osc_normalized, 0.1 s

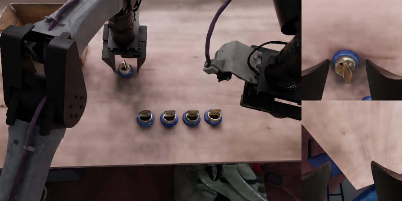R 312 -238 138, 23 -2 -97, 94 -25 22, 66. L 486 82 15, 17 1 -99, 0 -100 -1, 61. Camera 58 5 544, 52 1 -86, 2 -100 0

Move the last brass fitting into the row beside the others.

[0.000, 0.000, 0.000, 0.000, 0.000, 0.000, -0.52, 0.002, -0.014, 0.006, 0.000, 0.000, 0.000, -0.39]
